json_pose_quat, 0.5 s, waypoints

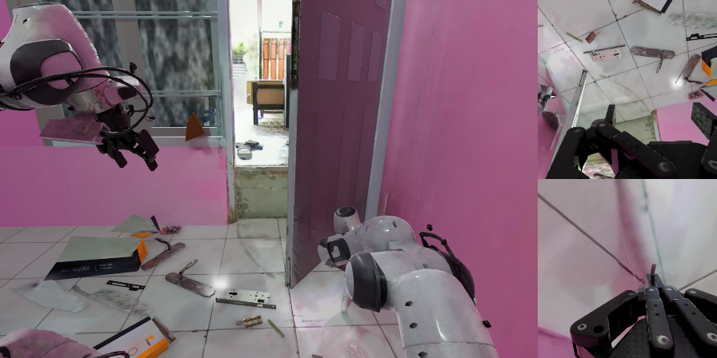R 816 -137 70, 31 -12 -94, 35 94 -1, 3. L 321 384 610, 44 0 -90, -1 100 0, 88. Camera -187 -122 798, 90 31 -32, 32 -95 0
{"right": {"position": [0.816, -0.137, 0.070], "rotation": [0.168, 0.175, 0.970, -0.033], "gripper": 0.003}, "left": {"position": [0.321, 0.384, 0.610], "rotation": [0.224, -0.006, 0.974, -0.001], "gripper": 0.088}}

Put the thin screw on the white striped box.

{"right": {"position": [0.680, -0.068, 0.126], "rotation": [0.180, 0.051, 0.982, -0.007], "gripper": 0.000}}
